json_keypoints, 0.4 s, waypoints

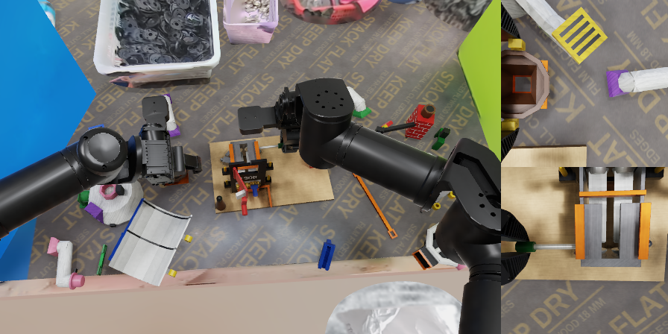R 581 -87 73, 14 6 -99, 98 13 15, 12. L 518 183 47, 26 3 -97, 13 -99 0, 89. Camera 146 3 873, 42 0 -91, 0 -100 0
{"right": {"points": [564.2, -94.1, 191.2, 565.6, -89.4, 70.3, 596.7, -85.4, 75.0]}, "left": {"points": [487.5, 178.8, 162.7, 525.5, 129.0, 46.8, 511.1, 236.8, 46.8]}}

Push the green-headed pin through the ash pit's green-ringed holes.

{"right": {"points": [563.2, -86.2, 191.8, 570.9, -80.6, 71.8, 590.5, -78.1, 74.8]}, "left": {"points": [487.6, 178.8, 162.7, 522.7, 149.3, 46.7, 513.7, 216.7, 46.8]}}
